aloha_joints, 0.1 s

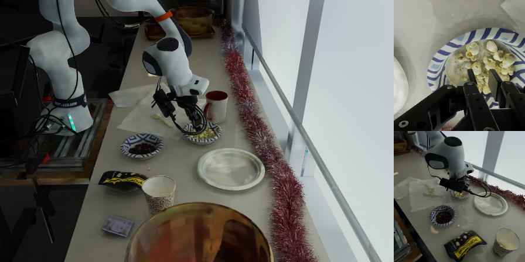R joints -30 10 10 -141 34 159 -71, 494 -169 63, 26 14 -96, -35 94 5, 22. Camera 463 -1282 738, 2 85 -53, 100 -3 0
[-0.521, 0.174, 0.166, -2.467, 0.588, 2.783, -1.236, 0.25]

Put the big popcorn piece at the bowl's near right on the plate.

[-0.526, 0.172, 0.170, -2.480, 0.629, 2.813, -1.265, 0.26]
